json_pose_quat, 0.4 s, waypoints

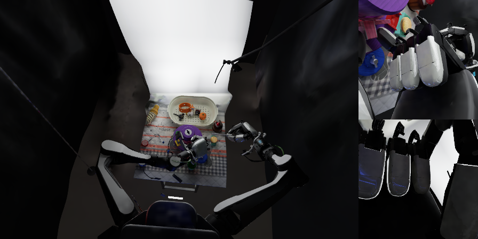R 454 -277 110, 16 98 -13, -95 18 24, 13, tips 36 90 69, 38 51 74, 22 74 7, 37 72 -7, 50 71 -23. L 395 -72 90, 42 9 -90, 43 -89 12, 13, tips 25 -90 76, 25 -50 77, 19 -76 9, 34 -74 0, 49 -77 -18. Camera -94 -8 1162, 52 1 -86, 4 -100 1
{"right": {"position": [0.454, -0.277, 0.110], "rotation": [0.448, -0.415, 0.625, 0.486], "gripper": 0.013, "thumb": [0.036, 0.090, 0.069], "index": [0.038, 0.051, 0.074], "middle": [0.022, 0.074, 0.007], "ring": [0.037, 0.072, -0.007], "little": [0.050, 0.071, -0.023]}, "left": {"position": [0.395, -0.072, 0.090], "rotation": [0.008, 0.948, 0.231, 0.220], "gripper": 0.013, "thumb": [0.025, -0.090, 0.076], "index": [0.025, -0.050, 0.077], "middle": [0.019, -0.076, 0.009], "ring": [0.034, -0.074, 0.000], "little": [0.049, -0.077, -0.018]}}

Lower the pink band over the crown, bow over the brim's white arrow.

{"right": {"position": [0.454, -0.276, 0.110], "gripper": 0.000, "thumb": [0.036, 0.091, 0.069], "index": [0.038, 0.050, 0.074]}, "left": {"position": [0.395, -0.073, 0.089], "rotation": [0.007, 0.947, 0.230, 0.223], "gripper": 0.033, "thumb": [0.025, -0.091, 0.076], "index": [0.025, -0.049, 0.077]}}
